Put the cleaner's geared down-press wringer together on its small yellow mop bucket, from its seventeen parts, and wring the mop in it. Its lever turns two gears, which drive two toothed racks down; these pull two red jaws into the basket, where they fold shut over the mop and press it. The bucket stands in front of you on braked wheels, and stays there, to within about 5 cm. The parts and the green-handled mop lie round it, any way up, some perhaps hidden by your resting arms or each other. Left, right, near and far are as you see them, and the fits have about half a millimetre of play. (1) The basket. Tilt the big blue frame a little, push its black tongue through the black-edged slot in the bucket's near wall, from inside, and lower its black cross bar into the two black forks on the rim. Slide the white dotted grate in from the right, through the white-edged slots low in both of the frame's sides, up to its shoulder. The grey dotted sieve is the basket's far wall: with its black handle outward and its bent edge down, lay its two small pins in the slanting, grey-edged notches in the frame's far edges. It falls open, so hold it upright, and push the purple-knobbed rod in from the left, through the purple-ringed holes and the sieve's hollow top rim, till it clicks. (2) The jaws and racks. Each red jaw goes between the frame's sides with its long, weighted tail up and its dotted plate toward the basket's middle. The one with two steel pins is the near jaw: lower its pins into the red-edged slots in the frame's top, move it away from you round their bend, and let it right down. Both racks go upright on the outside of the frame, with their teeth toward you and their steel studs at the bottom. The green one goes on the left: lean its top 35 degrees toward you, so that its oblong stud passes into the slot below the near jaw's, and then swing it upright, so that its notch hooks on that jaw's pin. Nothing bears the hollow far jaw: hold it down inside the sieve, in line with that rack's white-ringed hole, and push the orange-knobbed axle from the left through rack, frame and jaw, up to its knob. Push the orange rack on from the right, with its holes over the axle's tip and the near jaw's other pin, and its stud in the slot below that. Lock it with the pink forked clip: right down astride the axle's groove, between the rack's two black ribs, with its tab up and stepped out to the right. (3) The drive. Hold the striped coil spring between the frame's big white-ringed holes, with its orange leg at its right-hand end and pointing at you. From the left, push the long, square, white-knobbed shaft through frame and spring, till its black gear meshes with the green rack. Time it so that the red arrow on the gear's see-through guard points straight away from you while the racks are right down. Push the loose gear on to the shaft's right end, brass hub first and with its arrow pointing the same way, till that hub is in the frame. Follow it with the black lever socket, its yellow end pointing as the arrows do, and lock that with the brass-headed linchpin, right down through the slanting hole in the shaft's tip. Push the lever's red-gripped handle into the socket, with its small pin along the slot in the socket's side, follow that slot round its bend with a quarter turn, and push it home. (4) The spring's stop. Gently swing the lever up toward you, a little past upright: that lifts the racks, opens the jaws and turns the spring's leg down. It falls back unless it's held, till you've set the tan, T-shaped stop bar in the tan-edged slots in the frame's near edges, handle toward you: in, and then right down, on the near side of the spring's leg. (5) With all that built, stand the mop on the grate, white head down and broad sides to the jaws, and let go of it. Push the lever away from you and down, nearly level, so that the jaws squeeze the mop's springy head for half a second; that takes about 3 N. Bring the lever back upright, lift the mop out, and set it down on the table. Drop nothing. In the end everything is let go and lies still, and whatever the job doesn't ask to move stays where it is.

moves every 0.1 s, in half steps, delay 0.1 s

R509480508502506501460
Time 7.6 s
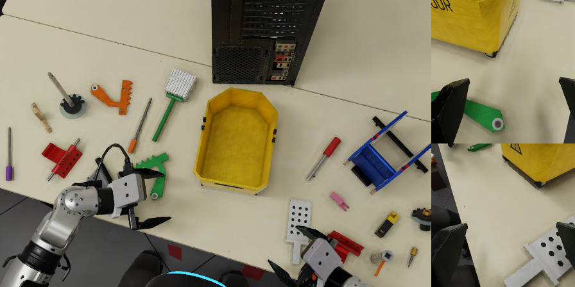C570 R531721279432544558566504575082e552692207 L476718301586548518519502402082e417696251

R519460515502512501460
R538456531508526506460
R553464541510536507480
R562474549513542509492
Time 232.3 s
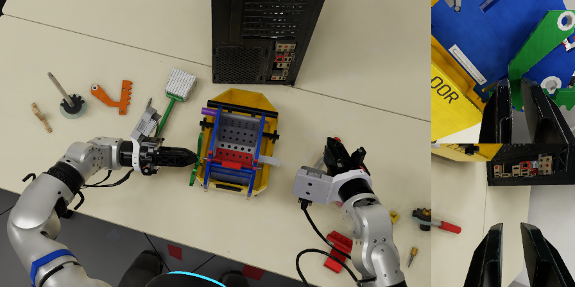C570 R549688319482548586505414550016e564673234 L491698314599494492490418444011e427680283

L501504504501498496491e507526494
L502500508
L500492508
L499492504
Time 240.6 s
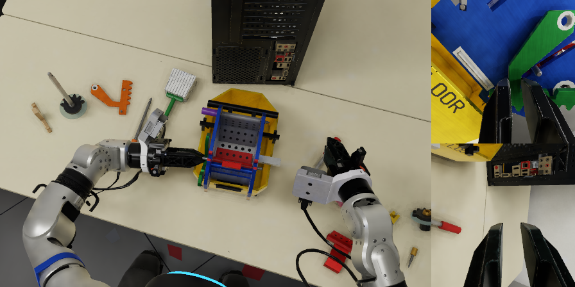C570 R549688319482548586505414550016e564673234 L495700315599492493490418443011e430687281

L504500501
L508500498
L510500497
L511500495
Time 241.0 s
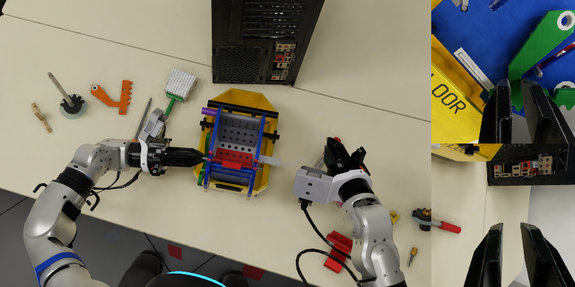C570 R549688319482548586505414550016e564673234 L495700315599492493490418443011e430687281

L509500495
L509498495
L509498495
L509498495
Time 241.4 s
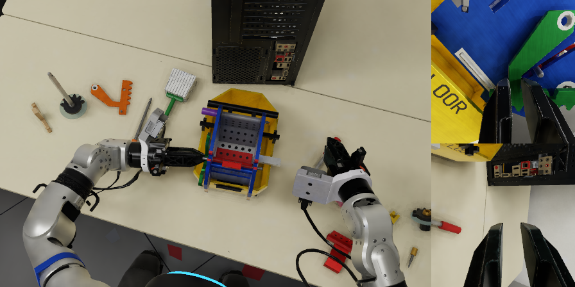C570 R549688319482548586505414550016e564673234 L495700315600493493491419443011e430687281

L509498495
L509498495
L509498495
L509498495
L509498495
L509498495
L509498495
L509498495
L509498495
L509498495
L509498495
L507498496
L503498497497502497491
L501500498
L499500498
L501498496
L501498496
L500498494
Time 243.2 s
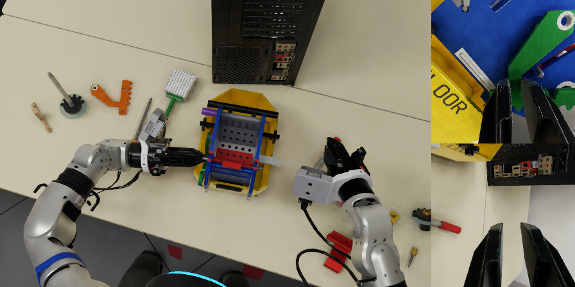C570 R549688319482548586505414550016e564673234 L495700315599492493490418443011e430687281

L500498494
L500498494
L500498494
L500498492
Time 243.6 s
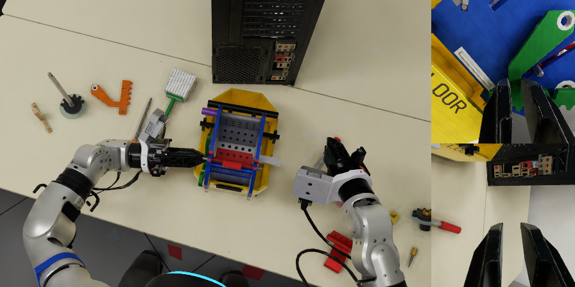C570 R549688319482548586505414550016e564673234 L495700315599493493490418443011e430687281

L500498494
L500498494
L501498496
L501498496
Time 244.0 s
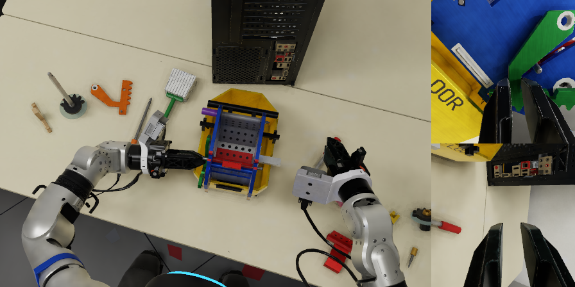C570 R549688319482548586505414550016e564673234 L495700314599492493489418443011e430687280

L497500497
L500500500
L502500501
L502500501
